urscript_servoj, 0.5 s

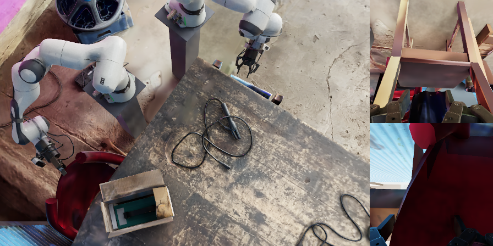R joints 28 -85 -144 -99 36 115 -65, 79 -776 -67, 99 -16 -1, -1 -2 -100, 88. L joints 10 82 17 -104 -97 111 4, 372 311 -286, 24 -74 -62, 95 31 0, 57. Camera 671 -555 2015, -15 18 -97, 75 66 0
servoj([0.4961, -1.4894, -2.5208, -1.7304, 0.6201, 2.0072, -1.1322]) # right
rq_move(0) # right
servoj([0.1670, 1.4291, 0.2905, -1.8226, -1.6953, 1.9301, 0.0771]) # left
rq_move(89) # left

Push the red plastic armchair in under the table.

servoj([0.4919, -1.4454, -2.5505, -1.8696, 0.6101, 2.0852, -1.1896]) # right
rq_move(90) # left
